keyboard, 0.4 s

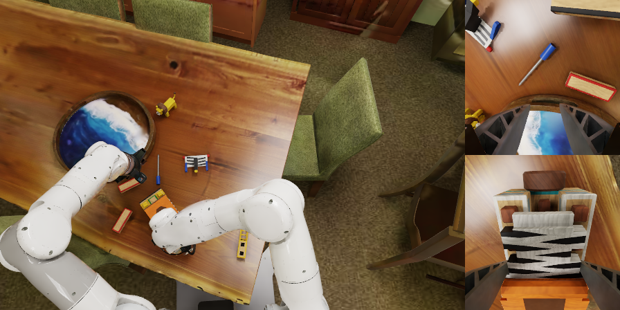R -212 1140 233, -16 97 21, -79 0 -61, 70. L -360 1133 459, 4 95 31, -67 26 -70, 32. Camera 1285, -1 91 41, 100 1 0

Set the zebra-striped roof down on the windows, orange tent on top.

R> f4 s1 x12
